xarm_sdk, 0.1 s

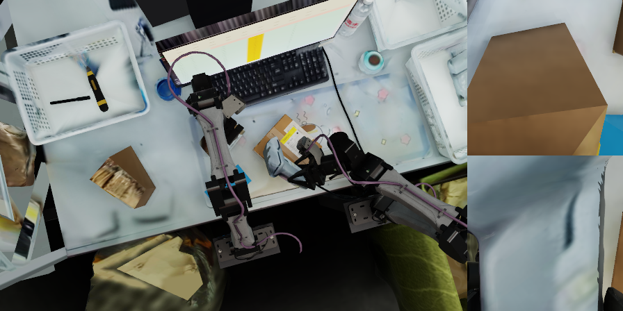R 189 31 164, 4 84 -53, 53 -47 -70, 66. L 379 200 117, -18 -17 -97, -79 -56 25, 88. Camera 216 207 1247, 6 -1 -100, -26 -97 0
right.set_servo_cartesian([189.4, 30.7, 163.9, -127.2, -28.0, 16.8])
right.set_gripper_position(626)
left.set_servo_cartesian([378.8, 200.2, 117.1, 165.6, -2.0, -53.9])
left.set_gripper_position(837)

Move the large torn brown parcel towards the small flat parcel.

right.set_servo_cartesian([189.0, 30.9, 163.9, -127.3, -27.9, 16.8])
right.set_gripper_position(239)
left.set_servo_cartesian([372.5, 211.5, 146.0, 167.2, -2.4, -54.5])
left.set_gripper_position(846)
